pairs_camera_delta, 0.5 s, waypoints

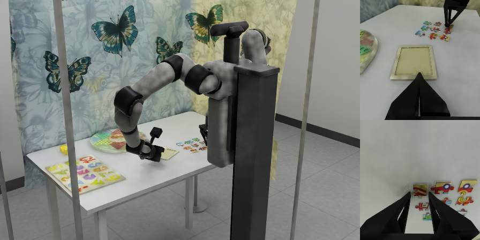R 147 110 2044, 0 94 34, -89 15 -44, 40. L -91 158 1907, 41 24 88, 87 20 -46, 0. Camera 818, 0 -94 -34

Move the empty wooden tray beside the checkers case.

R: position x=+1 y=-7 z=-3 rotation rx=+0.1 ry=-0.3 rz=-0.2 grip=+1 | L: position x=+2 y=+19 z=-7 rotation rx=-3.0 ry=+0.4 rz=+0.2
